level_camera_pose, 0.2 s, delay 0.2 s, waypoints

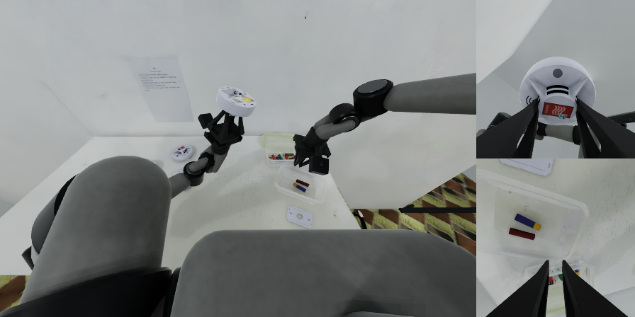R 203 373 335, -17 98 2, -97 -18 16, 15. L -16 183 345, 35 -94 1, -68 -26 -68, 43. Base. Camera 494, -1 72 70, 100 1 0
R551593334483598502403482516015 L496546336535406501432474432043 B500500500

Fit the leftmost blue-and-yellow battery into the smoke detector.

R548592358473596503404473504015 L496546336535406501432474431000
